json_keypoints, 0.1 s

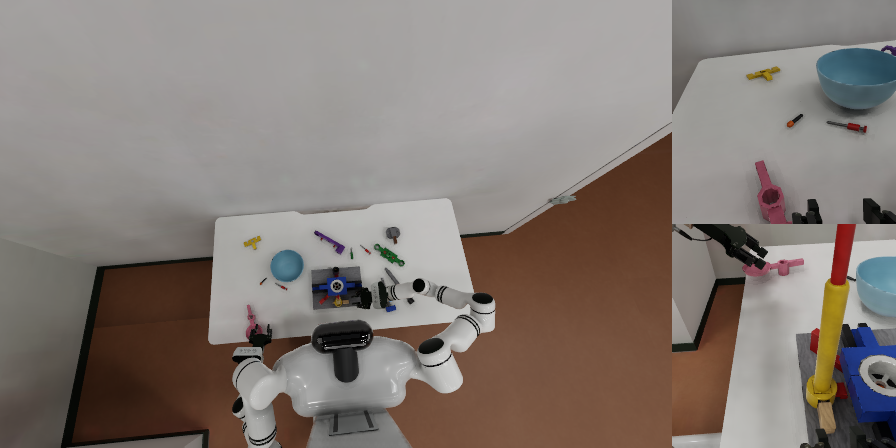R 222 -74 88, 1 71 -70, 100 -1 0, 22. L 146 327 75, 78 -3 -62, -9 -99 -7, 42. Camera 74 11 1396, 36 -2 -93, -10 -100 -1
{"right": {"points": [221.3, -159.7, 171.9, 201.0, -74.1, 87.6, 243.2, -74.5, 87.6]}, "left": {"points": [52.1, 330.2, 149.1, 143.2, 296.2, 72.3, 149.0, 357.7, 76.8]}}

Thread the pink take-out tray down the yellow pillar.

{"right": {"points": [221.4, -159.6, 172.0, 201.3, -74.1, 87.7, 243.1, -74.5, 87.6]}, "left": {"points": [36.9, 336.5, 141.7, 136.4, 313.0, 71.3, 133.3, 376.4, 74.4]}}
